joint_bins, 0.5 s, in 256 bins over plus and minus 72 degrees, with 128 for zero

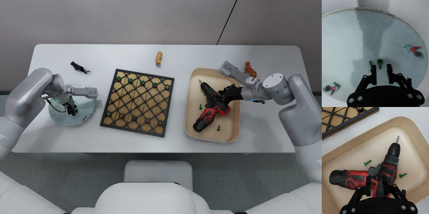R joints 48 68 -39 -105 27 61 61, 439 -267 172, 29 41 -87, 81 -58 0, 21. L joints -81 64 94 -86 -2 42 -77, 418 393 46, -2 6 -100, -95 -30 0, 20. Camera 138 -9 909, 32 -1 -95, 0 -100 1

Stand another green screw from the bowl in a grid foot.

128 128 128 128 128 128 128 72 131 127 128 129 126 128 132 71
